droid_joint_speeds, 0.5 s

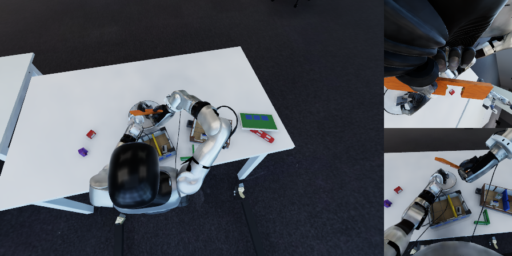R joints -128 -58 132 0 -104 22 -66, 306 -25 218, 67 69 -27, 60 -29 75, 7, tips -9 -86 129, -10 -106 128, 0 -81 80, 14 -82 76, 29 -85 72. L joints -47 2 -21 43 18 32 4, 462 28 40, 38 -65 -66, 89 44 7, 13, tips -4 80 131, -9 106 130, 0 80 79, 14 84 74, 31 84 74. Camera -142 -125 831, 50 -6 -87, -14 -99 0

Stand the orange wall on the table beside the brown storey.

[0.00, 0.00, 0.00, 0.00, 0.00, 0.00, 0.00, 1.00, 0.000, 0.000, 0.000, 0.000, 0.000, 0.000, 0.000, 0.000, 0.000, 0.000, 0.000, 0.000, 0.000, 0.000, 0.000, -0.01, -0.03, 0.01, 0.20, -0.01, -0.16, 0.08, 1.00, 0.000, 0.000, 0.000, 0.000, 0.000, 0.000, 0.000, 0.000, 0.000, 0.000, 0.000, 0.000, 0.000, 0.000, 0.000]
